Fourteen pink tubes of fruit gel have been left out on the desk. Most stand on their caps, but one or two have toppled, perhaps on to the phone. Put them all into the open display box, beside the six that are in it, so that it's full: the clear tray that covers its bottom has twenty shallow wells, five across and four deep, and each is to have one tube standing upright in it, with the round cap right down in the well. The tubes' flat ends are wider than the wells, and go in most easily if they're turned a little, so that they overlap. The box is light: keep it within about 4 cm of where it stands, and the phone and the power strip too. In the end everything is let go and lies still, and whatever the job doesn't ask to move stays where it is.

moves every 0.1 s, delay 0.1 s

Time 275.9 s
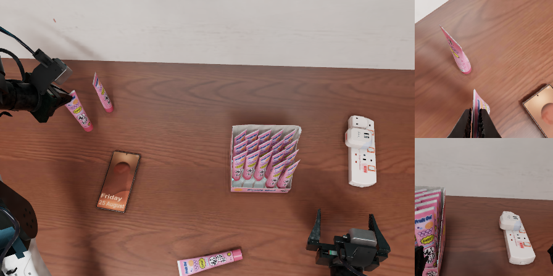C564 R572673295516507598598486485096 L421676365545577546571500430005

L503491499
L503492499
L511491496
L518490492502500501496
L531491485502501501496
L538494480501502500496
L537498480
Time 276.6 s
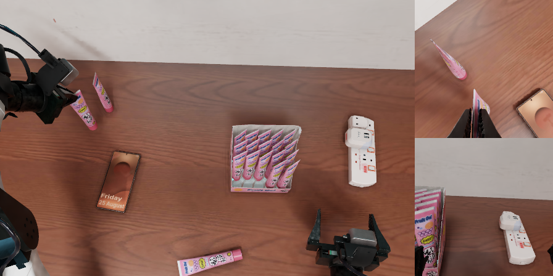C564 R572673295516507598598486485096 L427672363545576547570504428005

L537500480499501499496
L536502480
L538502478498500500496
L539501478498500500496
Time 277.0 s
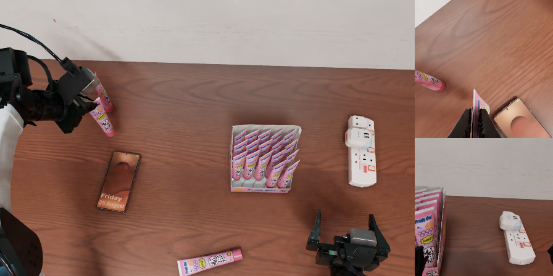C564 R572673295516507598598486485096 L440671357547575547567504426005

L539501478499500500496
L538502478
L537503477498499500496
L537504478498499500496
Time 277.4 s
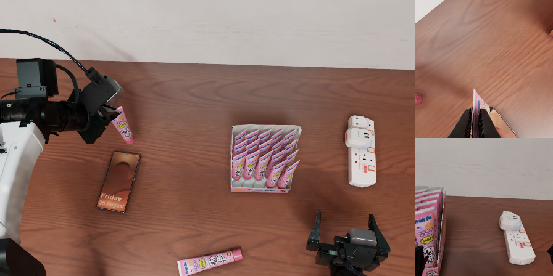C564 R572673295516507598598486485096 L453669350549574546564505424005

L536505478498499500496
L536505478498499500496
L536505478498499500496
L535505479
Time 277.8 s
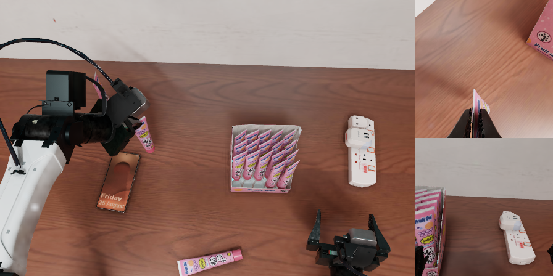C564 R572673295516507598598486485096 L467668343551573545562506422005

L535505479498498500496
L534506479498498500496
L534506479498498500496
L533506480498498501496
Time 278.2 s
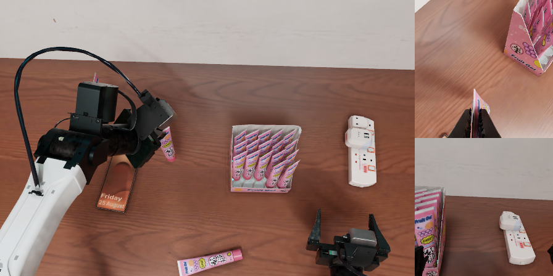C564 R572673295516507598598486485096 L481666336553572544559505420005

L533506480499498501496
L533506481
L532507481499497501496
L532507482499497501496
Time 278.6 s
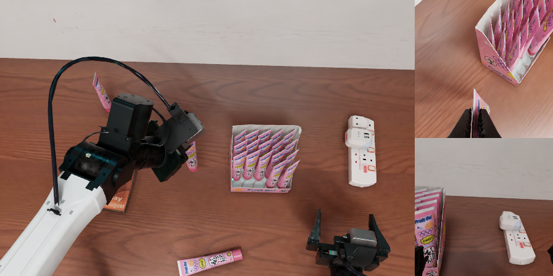C564 R572673295516507598598486485096 L494665329555572543556506418005

L531507482499497501496
L531506482499497502496
L532506483500497502496
L532504486500496501496
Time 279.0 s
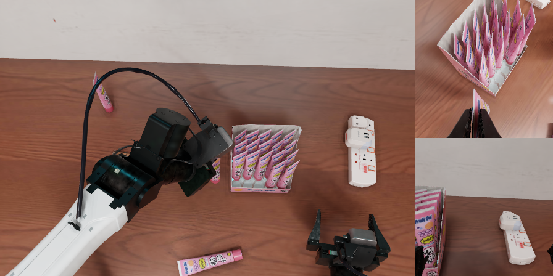C564 R572673295516507598598486485096 L508665321557572541554505416005

L533501500501497501496
L534499514501497501496
L528500520501497501496
L526507519501497501496
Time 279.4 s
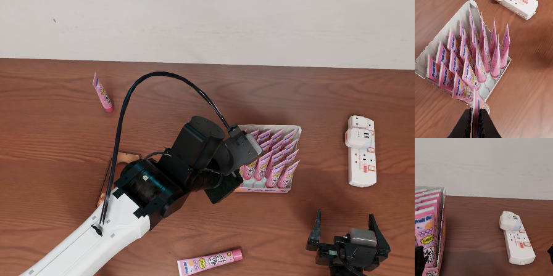C564 R572673295516507598598486485096 L520663319558571540552506415005

L524510517500497502496
L522510516500497502496
L517514512500497501496
L512517509501497501496
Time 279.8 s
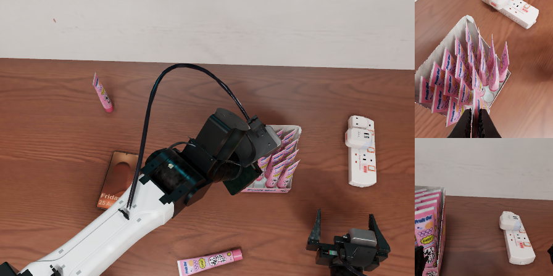C564 R572673295516507598598486485096 L527664322558571540552506415005

L511518507501497501496
L507521505499497503496
L505525503498497504496
L504525504499497503496
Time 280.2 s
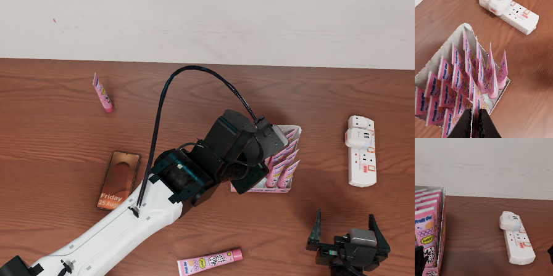C564 R572673295516507598598486485096 L530665323559569541553506415005

L504524503499497503496
L503527502498498503496
L502530501497498504496
L500529501497498505496
